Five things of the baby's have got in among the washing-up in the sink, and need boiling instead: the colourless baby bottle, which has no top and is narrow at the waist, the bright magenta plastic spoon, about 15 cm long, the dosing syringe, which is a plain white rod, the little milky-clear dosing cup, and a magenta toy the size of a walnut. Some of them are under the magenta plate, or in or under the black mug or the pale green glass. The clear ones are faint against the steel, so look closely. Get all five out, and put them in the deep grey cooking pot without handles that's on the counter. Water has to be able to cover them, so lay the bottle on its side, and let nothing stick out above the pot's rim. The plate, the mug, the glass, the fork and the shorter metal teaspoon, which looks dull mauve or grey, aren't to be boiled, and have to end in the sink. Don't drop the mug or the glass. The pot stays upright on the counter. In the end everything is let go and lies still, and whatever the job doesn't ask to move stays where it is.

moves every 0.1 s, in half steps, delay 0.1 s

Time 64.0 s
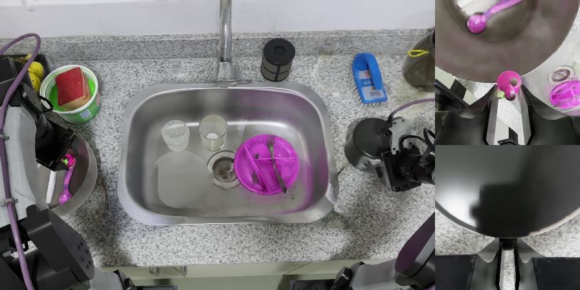C566 R602708321486589543595500530008 L418678321484598509546500589026

L476500468493506489490
L486498475495506490490
L491496479497506490490
L493494483499506490490
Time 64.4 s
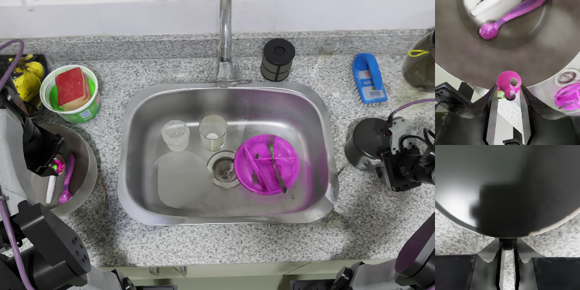C566 R602708321486589543595500530008 L413680319484599506546502589026

L491494483499504490490
L491494485499504490490
L491496485499504492490
L497494486499504492490
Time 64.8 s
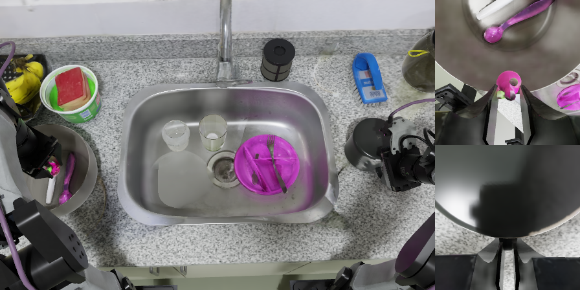C566 R602708321486589543595500530008 L410680318485599506546502589026

L503492488501504492490
L505492490501504492490
L507492490501504492490
L507492490501502492490
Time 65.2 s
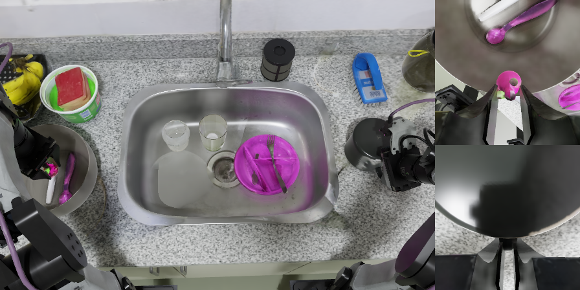C566 R602708321486589543595500530008 L410680318485599505547502588026

L507492490501502492490
L507492490501502492490
L507494490498502494490
L509496491
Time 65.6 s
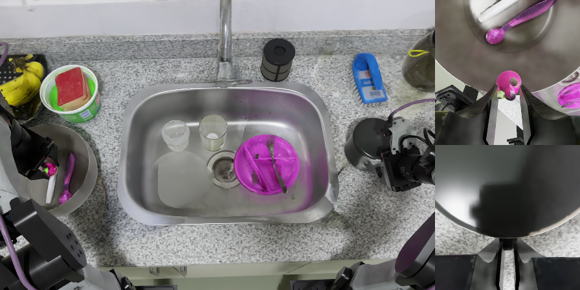C566 R602708321486589543595500530008 L409680317487599507547501588026

L509496493
L504498494
L502498496
hold
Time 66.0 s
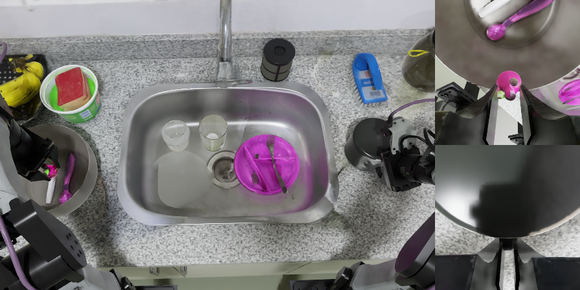C566 R602708321486589543595500530008 L410679316488599505548501588026

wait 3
L500530500
L500560500
L498572502
L493580510506500502490
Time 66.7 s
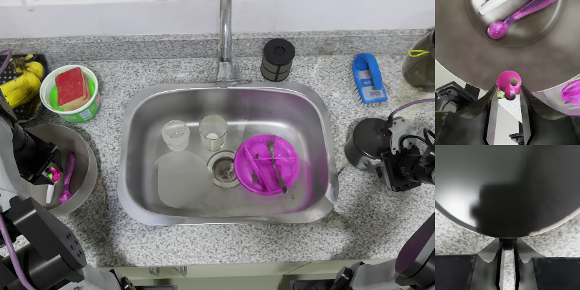C566 R602708321486589543595500530008 L412686314491600501548503588026

L487580519510500507490
L487586519510500507490
L485566519510500507490
L484560521510500505490
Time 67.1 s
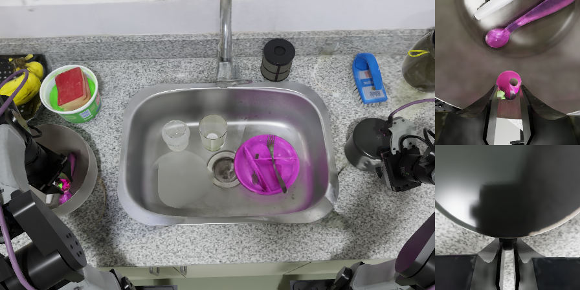C566 R602708321486589543595500530008 L412696313491600502548503588026

L485556519510500505490
L489558513506500502490
L491554509
L491546511
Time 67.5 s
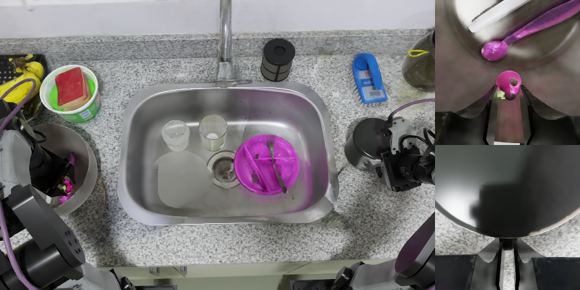C566 R602708321486589543595500530008 L411702314490599503548502588026

L491542509
L491538509
L494538506
L496538504
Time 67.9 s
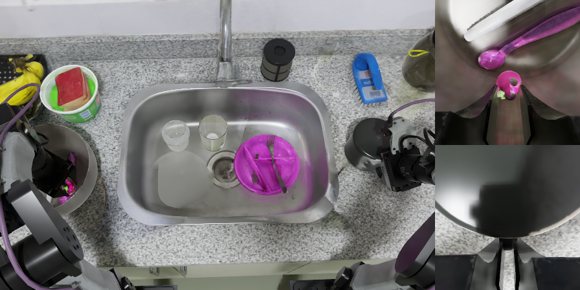C566 R602708321486589543595500530008 L411705315489599504548501588026

L496536504
L496530504
L496526504
L496522502
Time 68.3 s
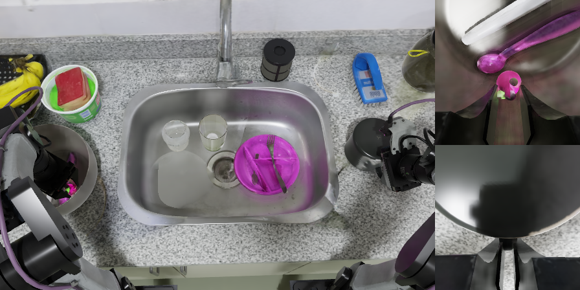C566 R602708321486589543595500530008 L411707315489599504548501588026

L496522502
L498522500
L498522500
L498518500
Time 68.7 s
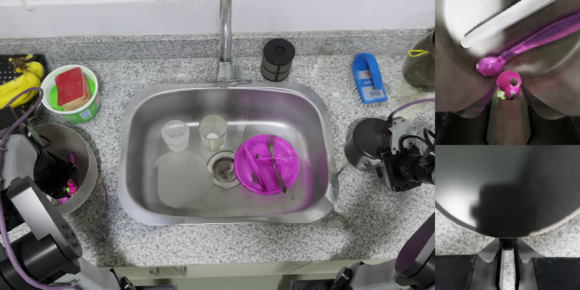C566 R602708321486589543595500530008 L411709315489599505548501588026

L498510502
L498502504
hold
hold
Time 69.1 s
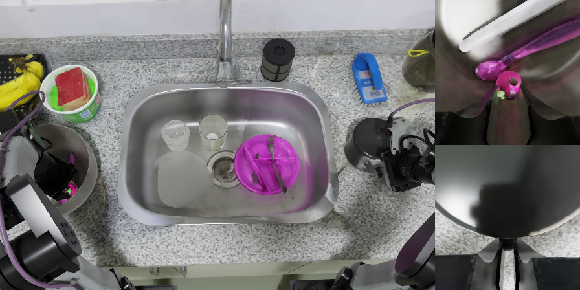C566 R602708321486589543595500530008 L410710315489599505548501588026

hold
hold
L500498498500500500540
L500498500500500500540
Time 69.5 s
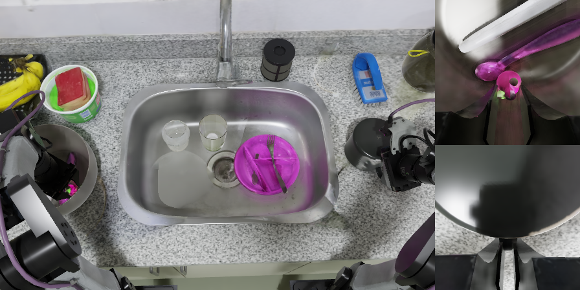C566 R602708321486589543595500530008 L410710315489599505548501588031

L500462500500506502538
L500426500498512502506
L504402506498526504500
L510392507496540506500
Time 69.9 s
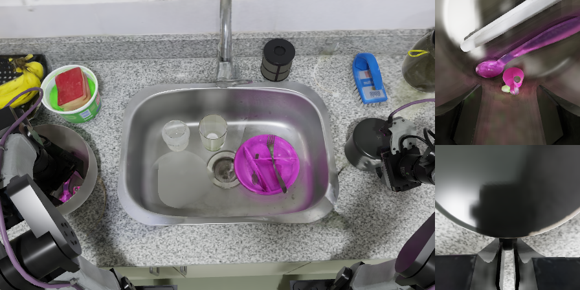C566 R602708321486589543595500530008 L409705317488599506551501586069

L522398500492548503500
L532404496488554503500
L536410499486556503500
L538416499484558505500
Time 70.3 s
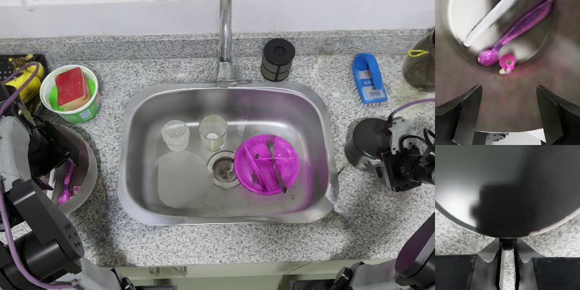C566 R602708321486589543595500530008 L410693321488599508570503571069

L540426501484558505500
L540438501480556505500
L540450503477556506500
L540460507475554506500
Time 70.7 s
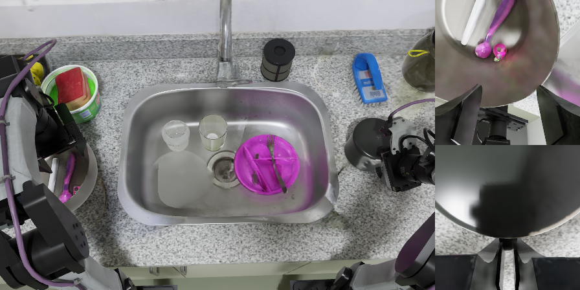C566 R602708321486589543595500530008 L416683327488599509587506549069

L542470507475554506500
L540474507477554508500
L540480507477554508500
L537482511479556509500
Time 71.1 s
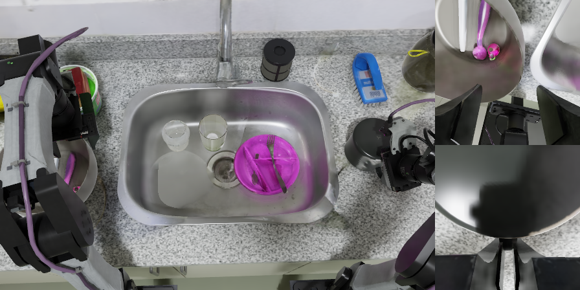C566 R602708321486589543595500530008 L423680332489599506597510523069

L537488513479556511500
L535492513479554511500
L535498511481554511500
L533502512481554511500
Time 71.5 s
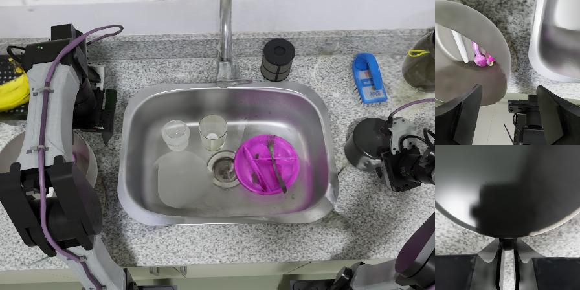C566 R602708321486589543595500530008 L430681337488599503599512495069

L531504512483556511500
L531506516485556511500
L531510516485556513500
L529510520487556513500
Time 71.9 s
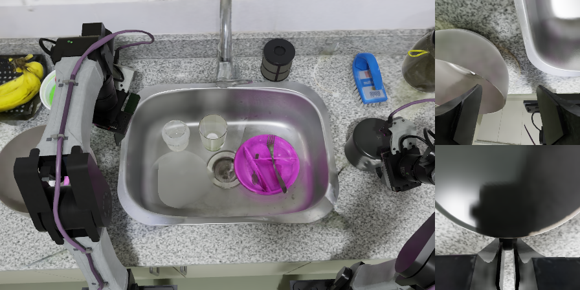C566 R602708321486589543595500530008 L437684340486599500594513468069

L528514524489556513500
L526516528491556511500
L526518534495558512500
L526522534495558512500
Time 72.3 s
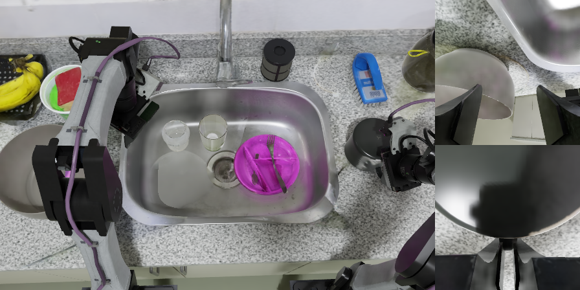C566 R602708321486589543595500530008 L443688344484599499579512440069

L526526532495558512500
L526534528493558514500
L526538528491558513500
L526540528493558514500
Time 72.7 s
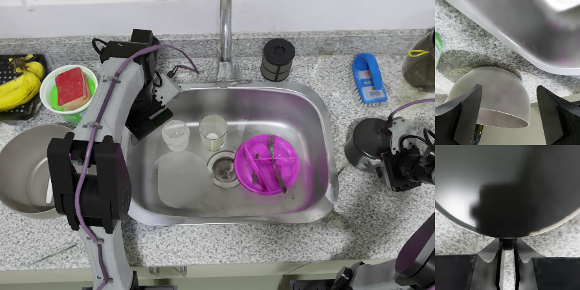C566 R602708321486589543595500530008 L447693347482598501562512422069

L526540530493558514500
L526538530495558514500
L526538532495558514500
L528540532495558514500
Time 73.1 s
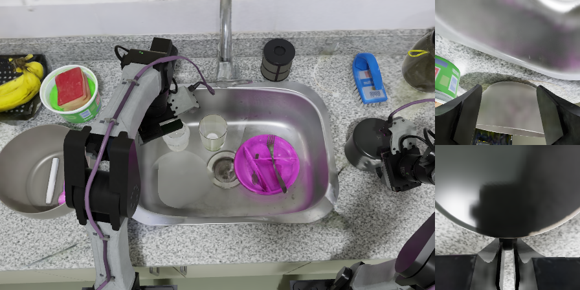C566 R602708321486589543595500530008 L452699351480598504538511408069

L528542532495558516500
L530544532495558516500
L530544532495558516500
L532544534495558516500
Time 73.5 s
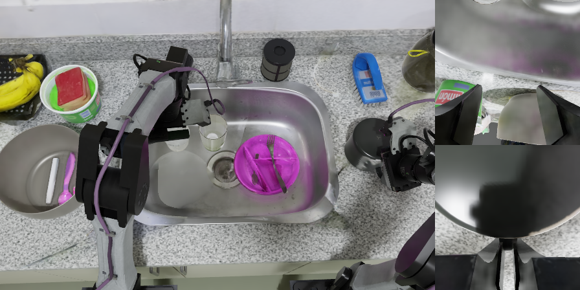C566 R602708321486589543595500530008 L457706355479597507511509401069

L531546536495558516500
L533546538495560518500
L533548536493558518500
L532542534495552518500
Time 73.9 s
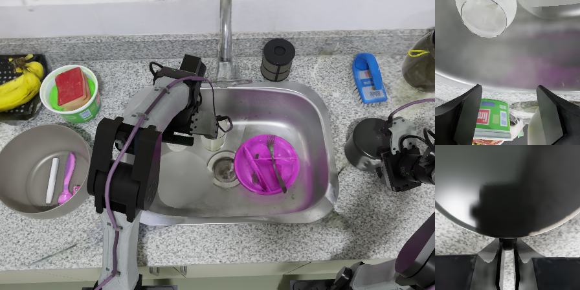C566 R602708321486589543595500530008 L463714360477597510483506402069

L526534528495542516500
L522524526497534514500
L518516525499528512500
L518510525501524510500
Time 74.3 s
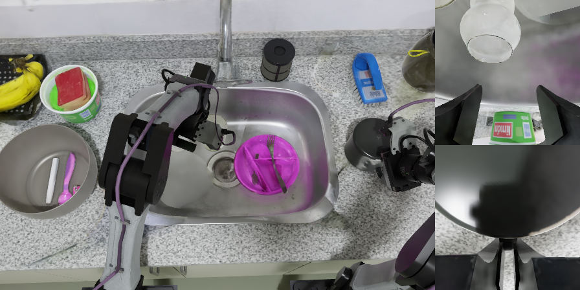C566 R602708321486589543595500530008 L466721362475596509466501406069

L518504525501520510500
L518502523503518508500
L517502521503518508500
L515502519501516508500
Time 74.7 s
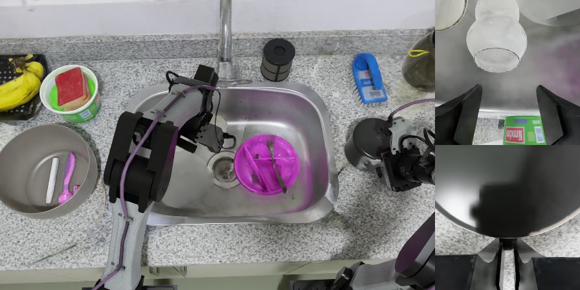C566 R602708321486589543595500530008 L468723364476596511459500409069

L515504517501516510500
L511504513501512510500
L509498511501508508500
L507492511503506508500
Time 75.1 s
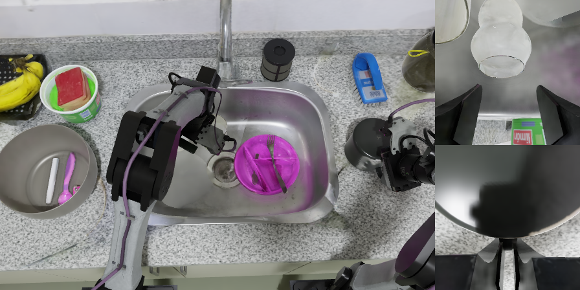C566 R602708321486589543595500530008 L469724365475596511454499411069

L507490511504504506500
L505492508503504508500
L505492508504504506500
L506492506504502506500
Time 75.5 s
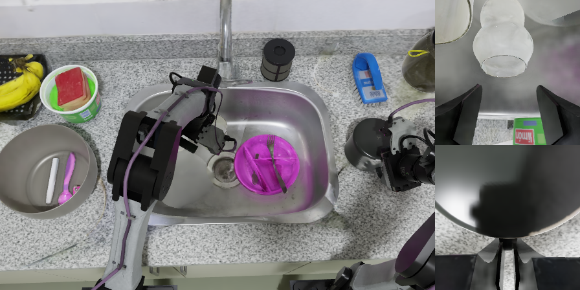C566 R602708321486589543595500530008 L469724366474596512453499412069

L502496504
hold
hold
hold
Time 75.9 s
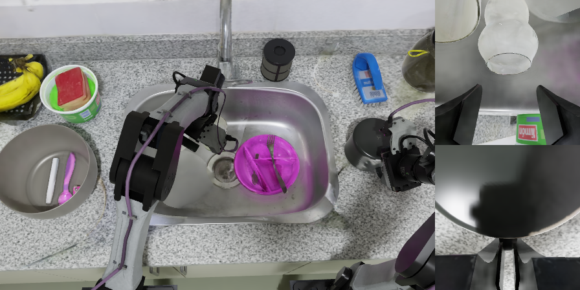C566 R602708321486589543595500530008 L470723367473595514453499412069

hold
hold
hold
L500514498502500502516
L500526498504500502516
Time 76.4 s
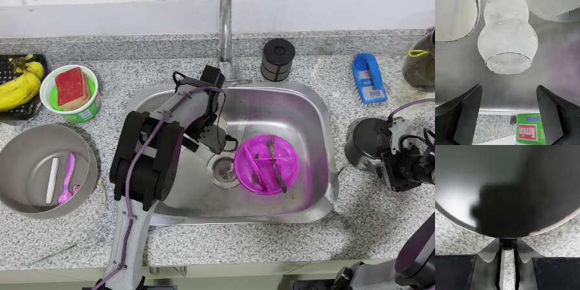C566 R602708321486589543595500530008 L470723367472595514453499412075

L500530498506500502509
L500534496506500502500
L500532496506500502500
L500530500508500503500
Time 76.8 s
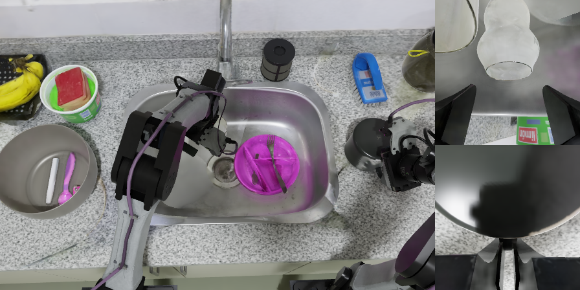C566 R602708321486589543595500530008 L470727367471594517452501412084

L500528500508498503500
L498528498508498503500
L498528498508498503500
L498524496
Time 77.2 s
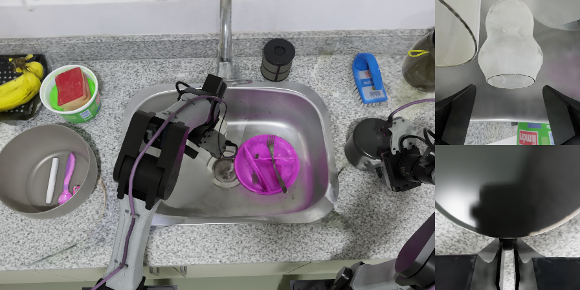C566 R602708321486589543595500530008 L470730367470593519452502412084

L498518498
L500512496
L498510494
L499510492
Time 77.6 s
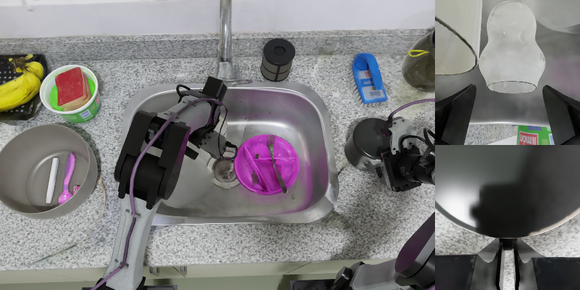C566 R602708321486589543595500530008 L470731368470593521452504413084

L499510492
L498508494
L500504498
hold
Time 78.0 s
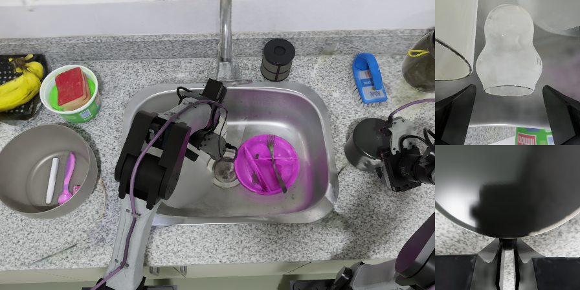C566 R602708321486589543595500530008 L470732367469593521452504412084

hold
hold
hold
R500500500500500500540 L498500498498500500460
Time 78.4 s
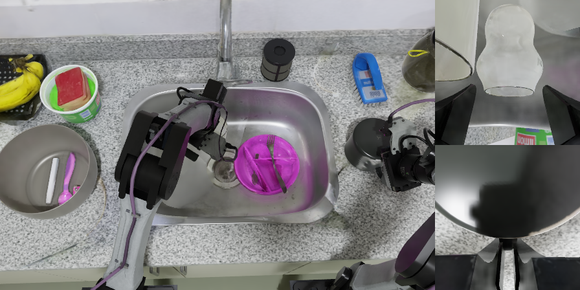C566 R602708321486589543595500530008 L470732367469593521453504412084

R500500500500500500540 L498500498498500500460
R502498504500500500540 L500500498498500500460
R507496513504498498540 L500500498498500500460
R509496515506498496536 L500500498498500500460
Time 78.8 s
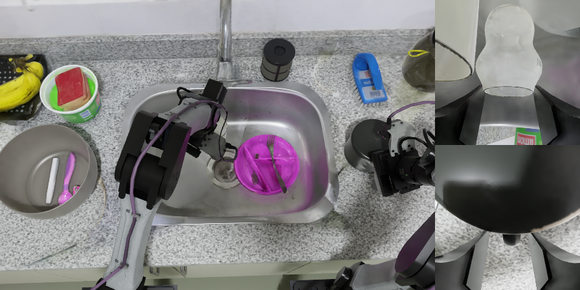C566 R601708319485591540596503529067 L470732367469593521453504412061

R509496517506498496519 L500500498500500500460
R509494517506498496500
R507496513
R507496513
R507494513
R507494513
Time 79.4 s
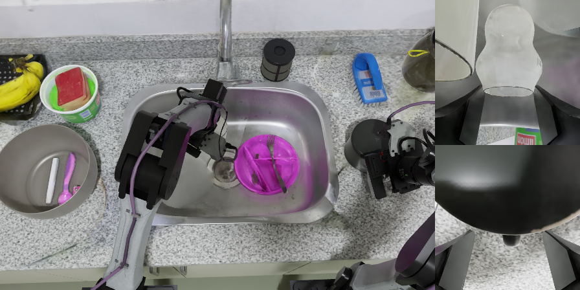C566 R601709319485590540596503529086 L470732367469593521453504412061

R505494510
R503494508
R502496506
R502468498
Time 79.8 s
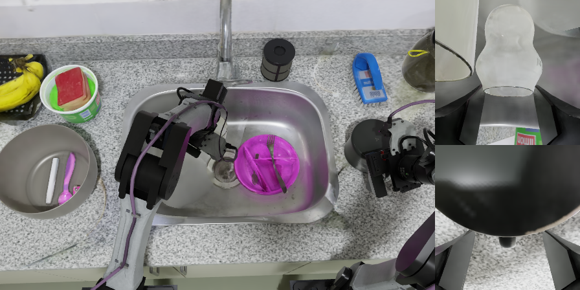C566 R602708321486590541596501529086 L470732367469593521453504412061

R503438490
R501426486
R480406472500492498500 L486470495504490494490
R457398461498486494500 L475438490511480491490
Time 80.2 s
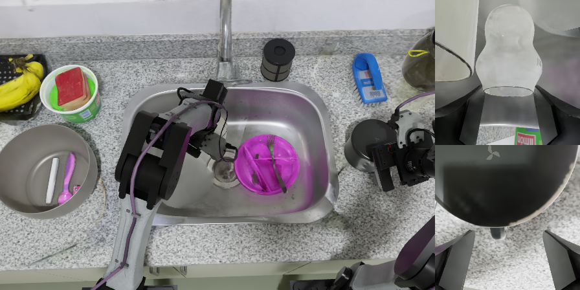C566 R604699323489589544596498530086 L470732367469593521453504412061

R425416461495476490500 L469416486515472487490
R406442467493472483500 L470392496519468483490
R408472469489472483500 L471384508523466482490
R414492470485474481500 L470384504521464481490
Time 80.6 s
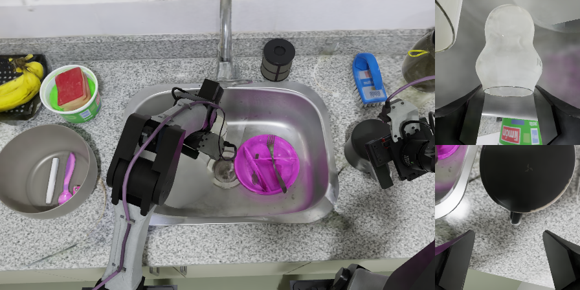C566 R592686322488588546589489544086 L466723364470593522465511407061

R418504468483478479500 L466390494520462479490
R432510467483484481500 L471406490515468483490
R438508472484484477500 L469402488517466481490
R440508476484482473500 L467396484518462479490
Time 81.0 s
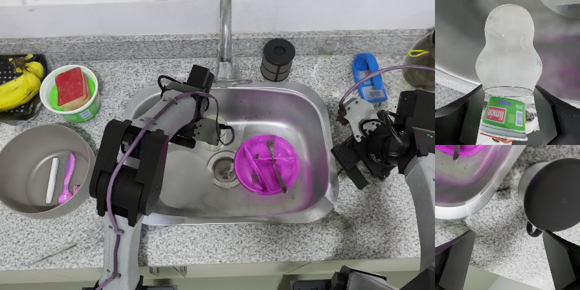C566 R579685323489591541579483559086 L462712363472593525481520404061

R456508477486488475500 L473412486515470481490
R455508483486484473500 L467408484516466479490
R457508491486482469500 L467402484518462477490
R446510502484476465500 L461394479520456475490
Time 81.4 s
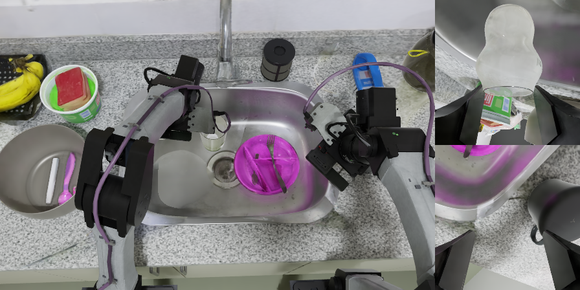C566 R567686323494593536566477571086 L458704360475594525498525403061

R441508510487472463500 L459384481524454474490
R451508515489474461500 L459380483526454472490
R455508515491472461500 L461380485528454470490
R457510519491470459500 L461384483528454470490
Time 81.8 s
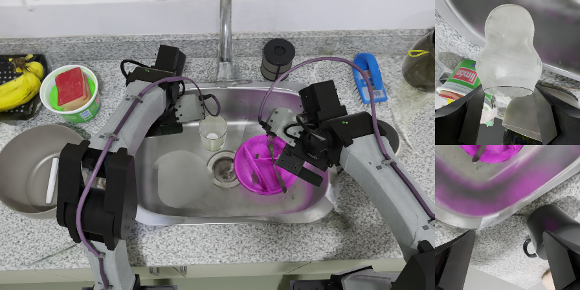C566 R554688328501595531546473584086 L451693356478594526523531408061

R459512519491468459500 L463386481530454470490
R460514523493466457500 L463390481530456468490
R462516523493462457500 L461390481530456468490
R462516525493460457500 L459392481532458468490
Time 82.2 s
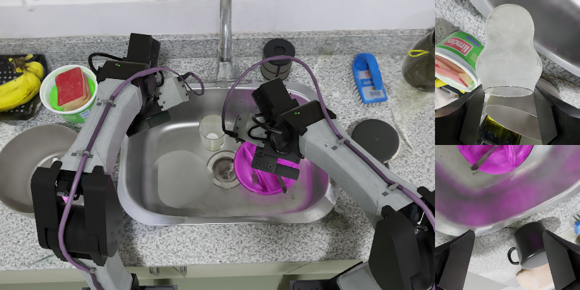C566 R542691334509595529525470592086 L444682352483594530547535419061

R462518527495458458500 L459394479532458468490
R462520529495458458500 L460396475534460468490
R462522529495456458500 L458398475534460466490
R458524533497456458500 L456402475536460467490
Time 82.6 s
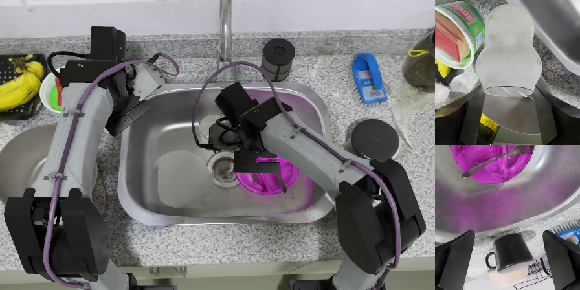C566 R530697340517594530496470595086 L435672346487592536570535437061

R456526533499454458500 L454404475536462467490
R476514520500468466500 L473420486530474476490
R476516524500468466500 L473426486530476476490
R468518532502466466500 L469428484532476474490
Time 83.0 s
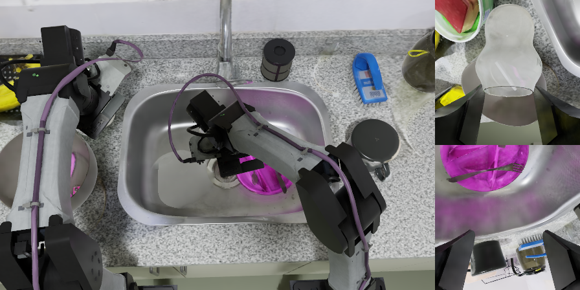C566 R523701343522592532477473594086 L429668342489591540582531451061

R474516528502472470500 L471430486532480478490
R466526522500468468500 L461432479534476478490
R464528524502466466500 L464440477532478476490
R468522526504470470500 L469452482530482478490
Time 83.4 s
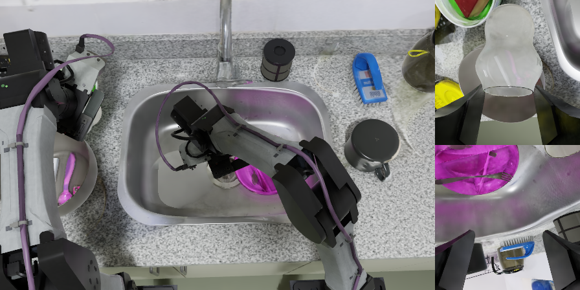C566 R515706348526590536461476589086 L422663338492588546591525466061

R462528525502468468500 L459458481530480478490
R460532527502468468500 L461464481532482478490
R462528529502470468500 L461462487533482480490
R460538523500468466500 L457464489535482482490
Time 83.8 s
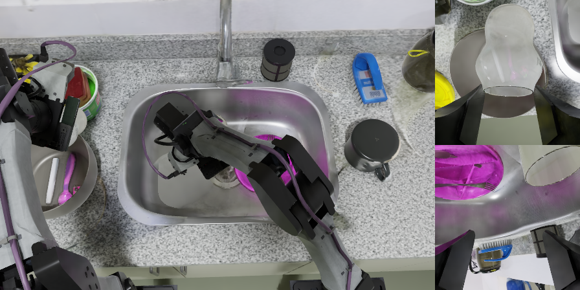C566 R505712352528587540446480581086 L413665330496588547597515481061

R462540523498468466500 L456464493539484483490
R462540521498470466500 L454466495539484485490
R483526513498478470500 L467458508537490493490
R495524508498482470500 L475454512534494494490
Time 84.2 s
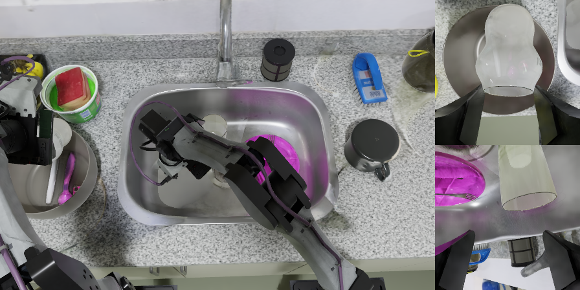C566 R496719357528585544433485573086 L406668324498586551600505494061

R502522504496484470500 L477452512534496496490
R502524506496486470500 L472456506532496496490
R504528498494486470500 L472456506530496500490
R510524495494488472500 L477454510528498502490
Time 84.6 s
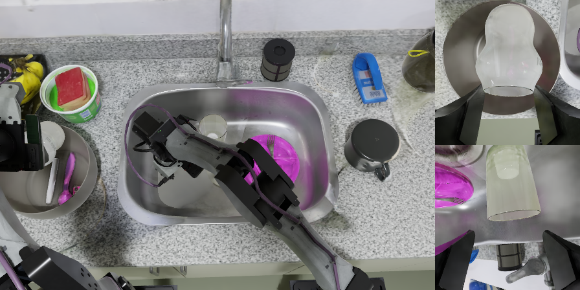C566 R492723359529584545429488569086 L403669322501584555600499500061

R515518493496488472500 L481454513528500504490
R514514495496490474500 L481456513528500504490
R514514495496490474500 L481458513526500504490
R512514495496492474500 L479456513526500506490
